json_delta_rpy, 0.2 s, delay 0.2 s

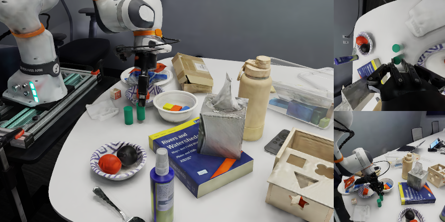R 358 8 69, 6 -51 -86, -27 82 -51, 33. Camera 689 -820 577, -24 82 -52, 96 28 0

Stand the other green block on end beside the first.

{"arm": {"position": {"x": -0.2, "y": -0.1, "z": -1.5}, "rotation": {"roll": -0.3, "pitch": 0.1, "yaw": 0.1}, "grip": 0.00}}
